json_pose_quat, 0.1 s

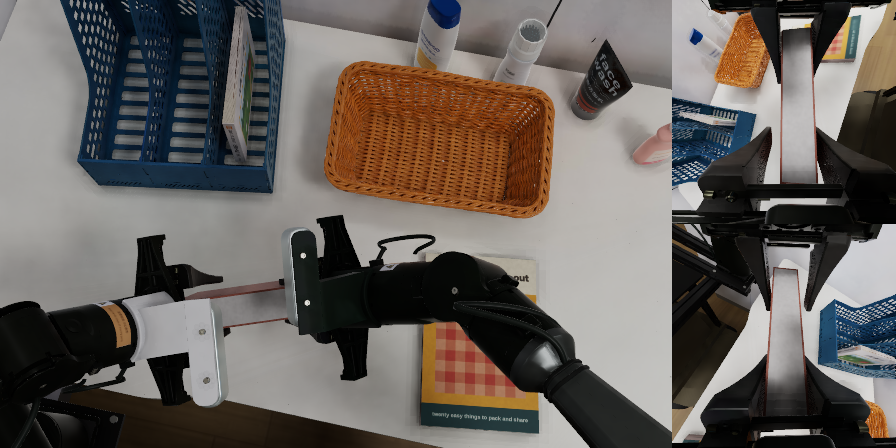R 203 55 203, -3 71 -70, 90 33 29, 34. L 176 137 212, 43 -44 -79, -89 -34 -29, 48. Camera 64 -18 937, 30 6 -95, 20 -98 0
{"right": {"position": [0.203, 0.055, 0.203], "rotation": [0.218, -0.482, -0.786, -0.321], "gripper": 0.034}, "left": {"position": [0.176, 0.137, 0.212], "rotation": [0.048, 0.753, -0.574, 0.319], "gripper": 0.048}}

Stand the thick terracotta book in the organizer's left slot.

{"right": {"gripper": 0.000}, "left": {"position": [0.176, 0.135, 0.205], "rotation": [0.050, 0.750, -0.577, 0.318], "gripper": 0.023}}
